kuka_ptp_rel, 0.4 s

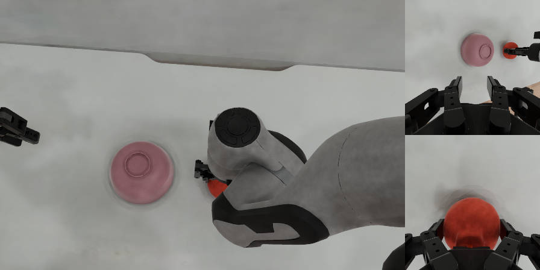R joints -16 19 39 -148 -34 159 10, 374 -39 33, 0 0 -100, -1 -100 0, 75. L joints 29 -20 -1 -144 -28 107 -4, 362 327 276, 0 -50 -87, -1 -87 50, 38. Camera 146 -3 951, 34 3 -94, 8 -100 0

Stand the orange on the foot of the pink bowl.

R: PTP_REL {A1 -8.60, A2 -9.52, A3 15.54, A4 0.72, A5 18.93, A6 -7.26, A7 -10.71}
R: GRIP(34.5)
L: GRIP(38.6)
